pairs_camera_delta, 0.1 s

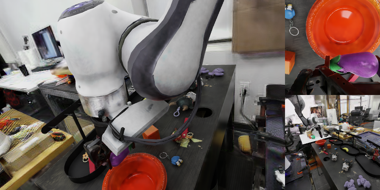R -56 156 437, 10 82 57, -68 47 -56, 74. Camera 449, -22 -86 -46

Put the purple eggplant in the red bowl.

position x=-2 y=-5 z=-1 rotation rx=+1.3 ry=+1.3 rz=+0.1 grip=-40
